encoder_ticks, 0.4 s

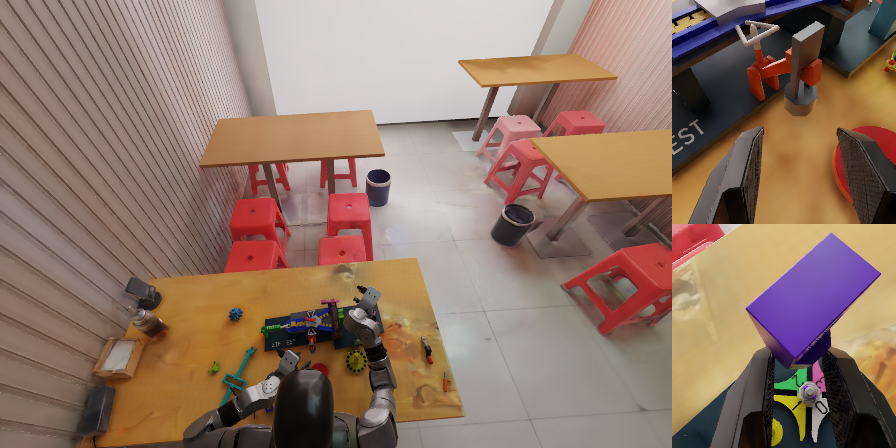R joints -51 -19 2 3 77 42 -87, 401 -189 127, 66 -40 -64, -60 -79 -12, 24. L joints -17 65 -40 -42 -59 24 22, 248 54 65, 67 -55 -50, -63 -77 0, 41. Camera -74 -67 1085, 67 -2 -74, -6 -100 -3
1463,1837,2067,2077,2925,2530,1057,24,1852,2793,1590,1570,1371,2324,2293,41

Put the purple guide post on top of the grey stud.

1398,2073,1770,2087,2712,2818,1007,11,1852,2793,1590,1570,1371,2324,2293,41
